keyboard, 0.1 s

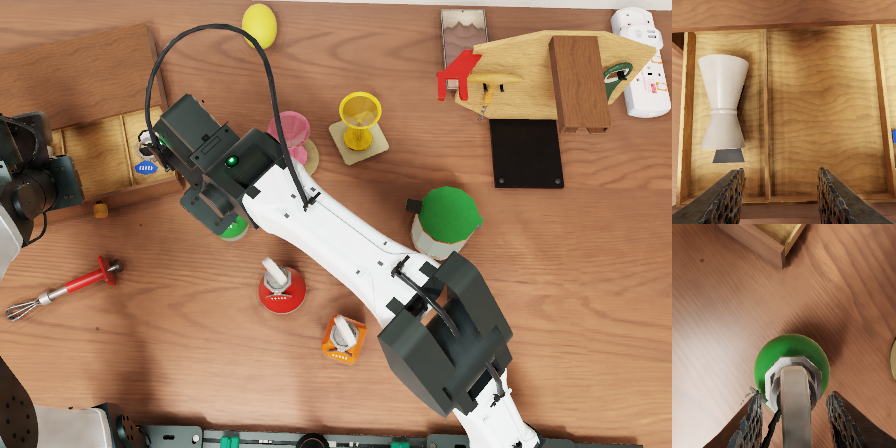R -161 740 293, -32 91 25, 61 0 79, 32. L -402 775 336, -15 82 55, 97 1 24, 39. Camera 869, 0 95 32, 100 0 0

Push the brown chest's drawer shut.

R> d1 L> d5 f2 s6 x1
